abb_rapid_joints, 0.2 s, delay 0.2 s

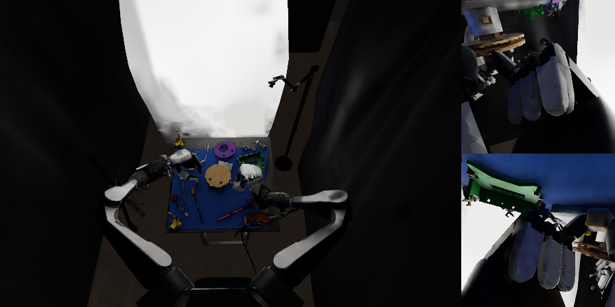R joints -31 -68 47 85 53 -108, 421 -53 46, 14 85 -51, -97 22 10, 17, tips 47 96 65, 49 52 70, 27 75 4, 40 74 -11, 54 71 -26. L joints 44 -71 99 40 -60 -17, 450 118 78, -56 -79 -24, 73 -61 30, 20, tips 31 -97 70, 28 -54 73, 13 -73 13, 26 -76 -3, 41 -77 -15. Camera -139 -24 1206, 53 0 -85, 0 -100 0
T_ROB_R: MoveAbsJ [-30.7,-67.5,46.8,85.3,52.7,-107.8], vmax, fine, tool0;
T_ROB_R: g_MoveTo 16.9;
T_ROB_R: Set_thumb [47.0,95.6,65.0];
T_ROB_R: Set_index [48.9,51.7,70.1];
T_ROB_R: Set_middle [27.2,74.8,3.5];
T_ROB_R: Set_ring [40.2,74.4,-10.9];
T_ROB_R: Set_little [53.9,71.0,-25.8];
T_ROB_L: MoveAbsJ [44.3,-70.6,98.7,39.7,-59.8,-17.2], vmax, fine, tool0;
T_ROB_L: g_MoveTo 19.6;
T_ROB_L: Set_thumb [30.6,-97.4,70.2];
T_ROB_L: Set_index [27.9,-54.0,72.6];
T_ROB_L: Set_middle [13.2,-72.9,13.4];
T_ROB_L: Set_ring [26.3,-76.2,-2.5];
T_ROB_L: Set_little [41.4,-76.9,-14.5];

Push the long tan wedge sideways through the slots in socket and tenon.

T_ROB_R: MoveAbsJ [-31.1,-67.7,47.0,84.9,52.8,-107.8], vmax, fine, tool0;
T_ROB_R: g_MoveTo 27.4;
T_ROB_R: Set_thumb [47.1,96.2,64.9];
T_ROB_R: Set_index [48.9,51.2,70.3];
T_ROB_L: g_MoveTo 23.2;
T_ROB_L: Set_thumb [30.7,-96.6,69.9];
T_ROB_L: Set_index [27.9,-54.4,72.5];
